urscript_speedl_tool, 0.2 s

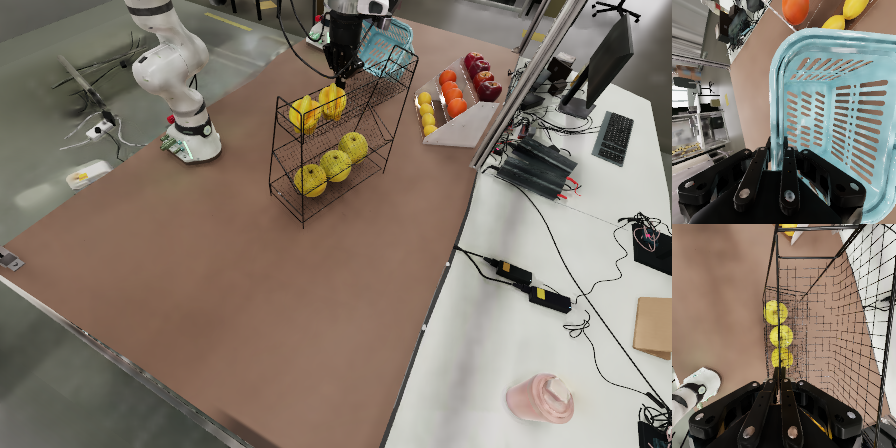R 42 451 774, -1 100 0, 67 0 -74, 5. L 276 577 1534, 44 76 48, -52 65 -55, 20. Camera 877, 6 82 58, 100 -7 0

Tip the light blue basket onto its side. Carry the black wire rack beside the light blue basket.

speedl(in_tool([0.116, -0.075, -0.004, -0.01, -0.01, -0.41]), a=5) # right
rq_move(255) # right
speedl(in_tool([-0.008, 0.059, -0.006, 0.36, -0.21, -0.17]), a=5) # left
rq_move(255) # left
